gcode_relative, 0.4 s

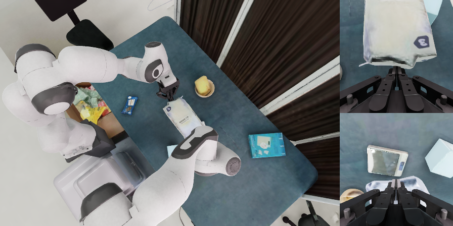R 523 -141 152, 4 47 -88, -100 6 -1, 1. L 518 126 155, -5 -48 -87, -100 5 2, 1. Camera 311 -193 1189, 15 24 -96, 84 -54 0

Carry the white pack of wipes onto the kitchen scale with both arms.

T1 G91 G1 X17.9 Y-40.1 Z-0.8 A-0.1 B0.2 C0.1 S0.4
T2 G91 G1 X18.7 Y-40.1 Z-1.5 A0.2 B0.0 C0.0 S0.0
